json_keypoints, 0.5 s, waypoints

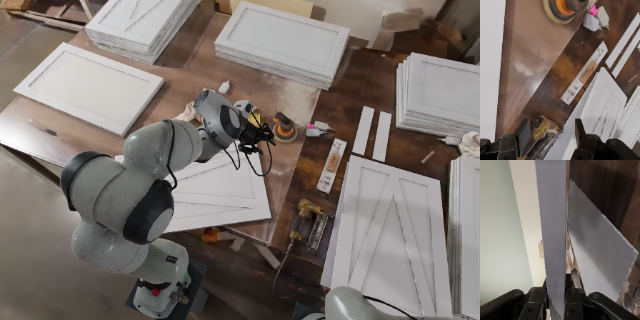R 141 -533 118, 89 42 -16, -17 -2 -99, 17. L 521 91 245, 21 -60 -77, 56 -57 60, 56. Camera -43 -15 1203, 44 17 -88, 36 -93 0
{"right": {"points": [34.0, -583.3, 138.0, 144.2, -532.4, 136.7, 137.9, -533.3, 100.2]}, "left": {"points": [495.2, 162.3, 338.1, 541.8, 68.8, 268.0, 499.5, 112.2, 222.8]}}

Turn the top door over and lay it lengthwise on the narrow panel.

{"right": {"points": [19.7, -579.0, 66.5, 128.6, -527.6, 68.5, 127.0, -527.5, 48.3]}, "left": {"points": [475.2, 222.5, 347.5, 515.8, 137.1, 264.7, 473.6, 186.2, 227.1]}}
